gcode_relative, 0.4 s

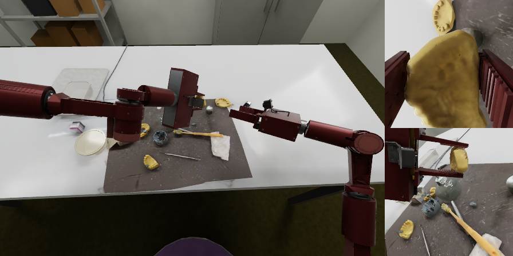R 611 -142 156, 49 85 -22, 62 -51 -59, 92. L 690 -23 113, 54 -50 -68, -70 20 -69, 41. Base. Head 0 58. Camera 296 0 560, 54 0 -84, 0 -100 0

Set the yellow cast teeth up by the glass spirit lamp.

T1 G91 G1 X0.7 Y13.3 Z8.3 A8.1 B7.7 C-1.1 S92.0
T2 G91 G1 X-7.6 Y-0.9 Z18.4 A-14.8 B2.4 C6.3 S37.0
